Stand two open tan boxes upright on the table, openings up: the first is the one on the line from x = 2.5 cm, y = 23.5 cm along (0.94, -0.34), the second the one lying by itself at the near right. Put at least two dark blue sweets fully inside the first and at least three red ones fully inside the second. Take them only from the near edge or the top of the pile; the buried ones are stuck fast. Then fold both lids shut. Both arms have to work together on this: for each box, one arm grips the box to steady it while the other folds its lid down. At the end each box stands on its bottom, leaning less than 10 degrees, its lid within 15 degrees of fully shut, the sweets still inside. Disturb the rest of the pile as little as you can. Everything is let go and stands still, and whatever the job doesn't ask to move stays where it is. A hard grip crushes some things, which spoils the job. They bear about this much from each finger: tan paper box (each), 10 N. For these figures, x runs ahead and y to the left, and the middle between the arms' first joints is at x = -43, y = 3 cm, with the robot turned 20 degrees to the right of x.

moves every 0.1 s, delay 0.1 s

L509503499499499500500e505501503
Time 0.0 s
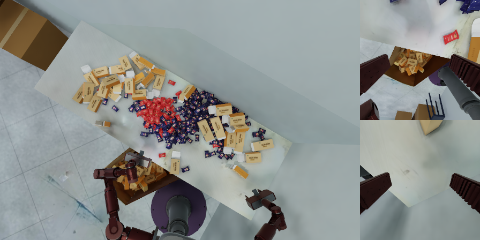C584 R625830152498600498592502540092e569688127 L433824217502600503595499470092e371808193

R500498501 L530510496496497499500e519502509
R500498502 L558519488491495498500e536504516
R500499501 L578525479488494499500e552503521
L586526470488493501500e561501521
L584525463489492504500e564498518
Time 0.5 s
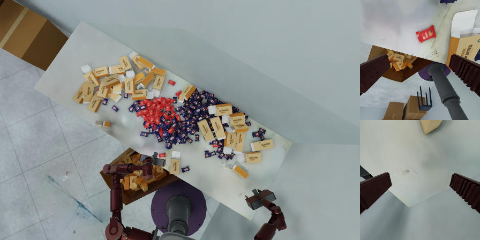C584 R625830152498600498592502540092e569688127 L464835207503599486598494481092e387809199

L573522462491493505500e560495514
L556516468494495505500e548495508
L532509480497496504500e530496504
L511502494e511498502
L501499502
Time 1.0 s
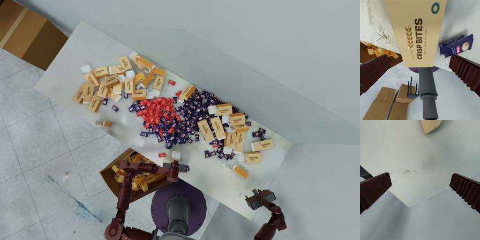C584 R625830152498600498592502540092e569688127 L489843192497597475599500490092e409808203

L499498503
L498498503
L498499503
L499499503
L499499502
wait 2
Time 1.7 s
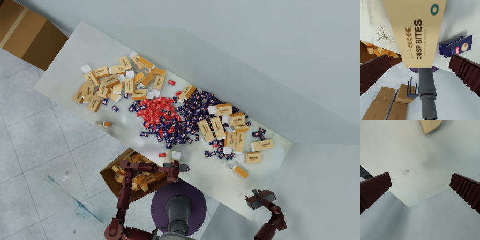C584 R625830152498600498592502540092e569688127 L489843193497597475600500490092e409808203

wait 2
L499504504501500500495
L498509507501500500495
L498512506501499500495
L499513505501498500495
L500513503500499500495
L500513501500500500495
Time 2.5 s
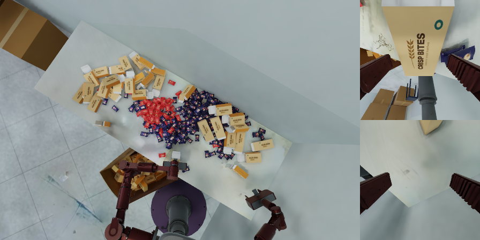C584 R625830152498600498592502540092e569688127 L488849196498597477600500491083e407809202

L500508500500500500495
L499508500500500500495
L500510500500500500495
L500508500500500500495
L500507500
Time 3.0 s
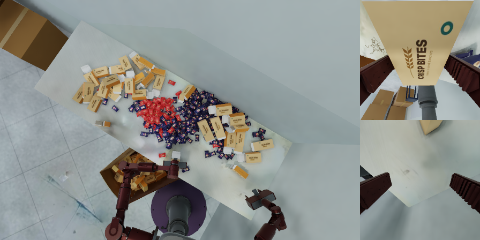C584 R625830152498600498592502540092e569688127 L488853197499597477600499491075e406811201

L500507500
L500504500500500500495
L500501500499500500495
L500500500500500500495
L500500500500500500495
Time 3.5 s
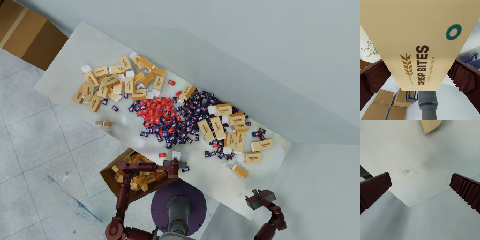C584 R625830152498600498592502540092e569688127 L488855197498597477600500491069e405811201

L500500500500500500495
hold
hold
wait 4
L500495498
L500490496
